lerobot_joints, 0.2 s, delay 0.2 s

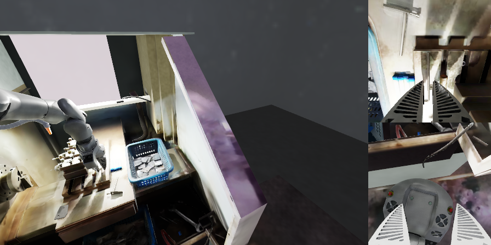R joints -87 5 -23 -119 -11 -73 -7, 200 -62 -207, 20 6 -98, 26 -97 0, 119. L joints -54 45 146 -56 25 -41 -23, 618 467 44, 22 10 -97, -41 91 0, 20. Base. Camera 52 26 647, 87 0 -50, -1 -100 -1
{"right_j1.pos": -87.2, "right_j2.pos": 5.0, "right_j3.pos": -22.7, "right_j4.pos": -119.2, "right_j5.pos": -10.7, "right_j6.pos": -73.5, "right_j7.pos": -6.6, "right_grip.pos": 99, "left_j1.pos": -53.5, "left_j2.pos": 44.9, "left_j3.pos": 146.5, "left_j4.pos": -56.2, "left_j5.pos": 25.1, "left_j6.pos": -41.4, "left_j7.pos": -23.0, "left_grip.pos": 17, "forward.pos": 0.0, "left.pos": 0.0, "turn_left.pos": 0.0}

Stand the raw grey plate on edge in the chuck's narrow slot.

{"right_j1.pos": -87.2, "right_j2.pos": 5.0, "right_j3.pos": -22.7, "right_j4.pos": -119.2, "right_j5.pos": -10.7, "right_j6.pos": -73.5, "right_j7.pos": -6.6, "right_grip.pos": 99, "left_j1.pos": -60.1, "left_j2.pos": 51.5, "left_j3.pos": 147.0, "left_j4.pos": -69.8, "left_j5.pos": 14.5, "left_j6.pos": -32.3, "left_j7.pos": -37.2, "left_grip.pos": 18, "forward.pos": 0.0, "left.pos": 0.0, "turn_left.pos": 0.0}
